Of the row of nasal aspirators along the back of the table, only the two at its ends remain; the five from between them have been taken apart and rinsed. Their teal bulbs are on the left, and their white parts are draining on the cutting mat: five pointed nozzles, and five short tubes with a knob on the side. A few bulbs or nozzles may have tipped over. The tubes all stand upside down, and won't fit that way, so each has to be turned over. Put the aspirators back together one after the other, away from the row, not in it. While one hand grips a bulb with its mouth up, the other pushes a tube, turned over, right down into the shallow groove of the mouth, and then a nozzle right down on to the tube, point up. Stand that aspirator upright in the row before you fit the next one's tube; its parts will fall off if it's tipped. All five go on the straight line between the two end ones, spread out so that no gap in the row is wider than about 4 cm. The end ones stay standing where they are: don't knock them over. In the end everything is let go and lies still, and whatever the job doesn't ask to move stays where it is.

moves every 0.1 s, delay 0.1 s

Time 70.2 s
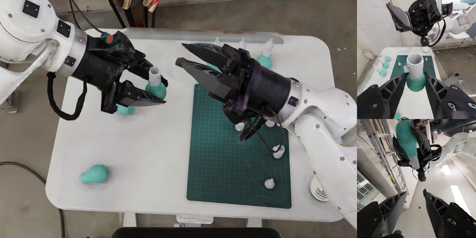C561 R499631355409466525490460409037e588667266 L490661353576565498495503400037e394630292

R532517524462490492500 L508520508499496500490
R530522523463492492500 L509520508499496499490
R527526521462495493500 L509521508500496499490
R526528521462498493500e517477513 L508522507500496500490
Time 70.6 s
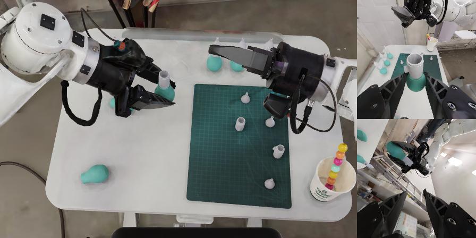C561 R511641364404491525494415447037e596659272 L493669357577564503501503400037e396634293

R524530518462499493500e527464514 L508521507499496500490
R522535517462500491500 L508520508499496500490
R520538516461503491500 L508521508500496500490
R521540516458505491500e516459519 L509521507500496500490
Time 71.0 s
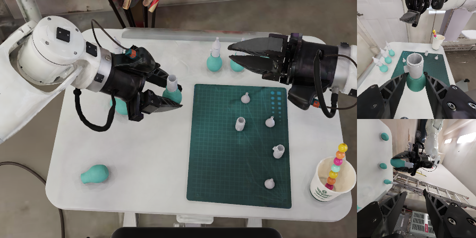C561 R519653370404511525488401499037e603647277 L496677360576564507507503400037e399638293

R521542515456507491500e510463519 L509521507500496500490
R522545515455510489500e503471520 L509520508500496499490
R522546514455513489500e498481519 L508521508499496499490
R519543513458514490500 L508521507499496500490
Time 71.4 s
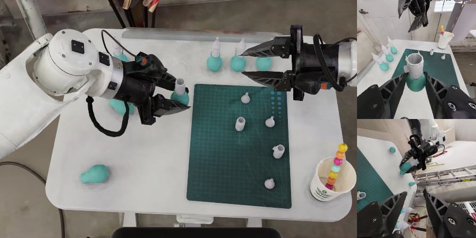C561 R527671375410537523483422559037e605637284 L500685364576564512513503401037e402642294

R513540511463515491500 L508521507500496500490
R511538511465518491500 L509521507500496500490
R510539510466520491500 L508521508499496500490
R509538509467521491500 L509520508500496500490
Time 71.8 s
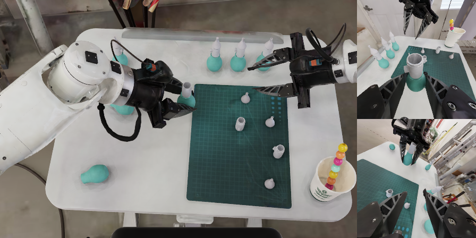C561 R533689379422559518497467594037e602636290 L503693367575564516519503402037e406646295

R506532507474518493500 L507517507500496500490
R505525507480516494500 L506515503
R503516504487510496500 L503509503500498500490
R500507503494504498500 L502505502e504507498
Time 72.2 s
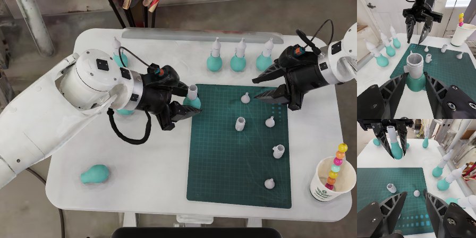C561 R536700380431571514517498598037e597636295 L505698370574564520523503403037e409648295

R500502503498502499500 L501502500
hold
hold
hold
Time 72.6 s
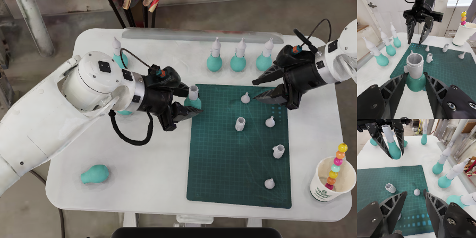C561 R536701381431571514519499598037e596637296 L505699370574564520523503403037e410650295

R499503502
R498506503
R496513503
R494519504
R493521502
